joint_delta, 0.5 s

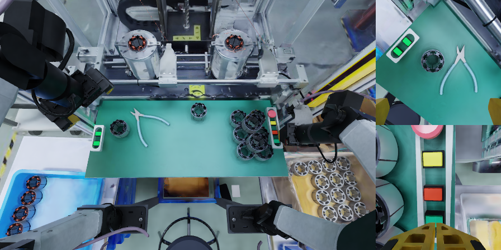R joints -29 87 50 -44 -12 -26, 256 -329 29, 23 12 -97, -1 -99 -12, 0. L joints -1 85 88 -81 -5 -46, 290 243 204, 22 9 -97, 72 -69 10, 91. Camera 92 0 591, 34 0 -94, 0 -100 0

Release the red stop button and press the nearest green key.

R502532458548503501500 L500500500500500500501
